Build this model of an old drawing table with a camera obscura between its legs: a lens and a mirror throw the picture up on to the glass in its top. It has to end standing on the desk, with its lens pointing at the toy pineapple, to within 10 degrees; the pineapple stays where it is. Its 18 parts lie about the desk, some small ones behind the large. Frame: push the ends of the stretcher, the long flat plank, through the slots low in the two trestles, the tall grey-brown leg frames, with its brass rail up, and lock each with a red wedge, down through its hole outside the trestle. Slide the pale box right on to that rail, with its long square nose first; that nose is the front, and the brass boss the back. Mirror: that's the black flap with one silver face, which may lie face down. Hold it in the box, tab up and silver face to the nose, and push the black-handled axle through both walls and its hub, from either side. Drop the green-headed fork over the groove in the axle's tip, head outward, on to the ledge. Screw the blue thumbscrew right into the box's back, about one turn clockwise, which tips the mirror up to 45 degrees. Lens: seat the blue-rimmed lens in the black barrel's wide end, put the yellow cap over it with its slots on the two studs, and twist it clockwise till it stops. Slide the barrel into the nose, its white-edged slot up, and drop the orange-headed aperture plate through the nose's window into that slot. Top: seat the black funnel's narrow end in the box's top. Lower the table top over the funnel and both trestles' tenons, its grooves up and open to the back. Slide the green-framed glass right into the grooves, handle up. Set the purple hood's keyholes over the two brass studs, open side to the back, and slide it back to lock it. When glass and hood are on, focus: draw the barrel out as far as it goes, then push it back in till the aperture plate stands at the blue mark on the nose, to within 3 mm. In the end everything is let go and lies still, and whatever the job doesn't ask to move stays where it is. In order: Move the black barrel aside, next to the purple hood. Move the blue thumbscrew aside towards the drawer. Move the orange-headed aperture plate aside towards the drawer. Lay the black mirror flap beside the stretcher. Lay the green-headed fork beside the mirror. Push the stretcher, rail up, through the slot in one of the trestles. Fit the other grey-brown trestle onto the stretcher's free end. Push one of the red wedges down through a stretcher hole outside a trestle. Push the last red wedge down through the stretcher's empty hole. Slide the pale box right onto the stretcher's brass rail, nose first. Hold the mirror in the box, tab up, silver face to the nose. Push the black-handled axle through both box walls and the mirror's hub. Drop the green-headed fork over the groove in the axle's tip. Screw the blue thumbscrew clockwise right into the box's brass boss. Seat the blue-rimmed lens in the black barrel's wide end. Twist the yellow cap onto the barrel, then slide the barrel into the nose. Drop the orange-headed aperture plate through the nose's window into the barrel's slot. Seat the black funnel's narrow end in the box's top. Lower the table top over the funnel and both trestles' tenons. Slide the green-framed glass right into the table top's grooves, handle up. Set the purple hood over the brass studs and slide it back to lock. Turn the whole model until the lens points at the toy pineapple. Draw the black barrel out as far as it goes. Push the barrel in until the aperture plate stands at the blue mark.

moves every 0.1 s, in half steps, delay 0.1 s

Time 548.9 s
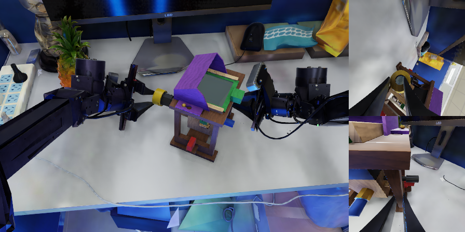C553 R539638365415536539542501591012 L491638369571552548525418551029

L509484498
L509486498
L509486498
L507488498
L502492499
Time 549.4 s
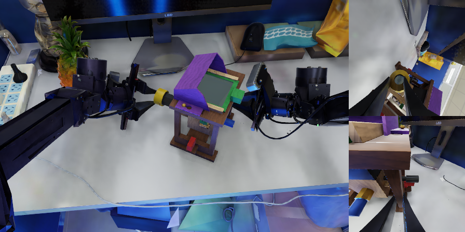C553 R539638365415536539542501591012 L492637369571551548525417551029

hold
hold
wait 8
L502500499
hold
L504500499
